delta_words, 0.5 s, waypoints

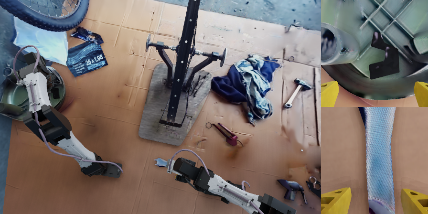R 96 997 -65, -33 94 7, 28 3 96, 51. L -577 897 324, -45 89 -3, 1 4 100, 80. Camera 1021, 0 97 25, 100 0 0

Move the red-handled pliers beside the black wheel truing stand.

R right 30 up 60 away 50 tipaway 2 cw 5 tipleft 2 open 15 L right 140 up 30 near 70 tipaway 2 cw 43 close 28
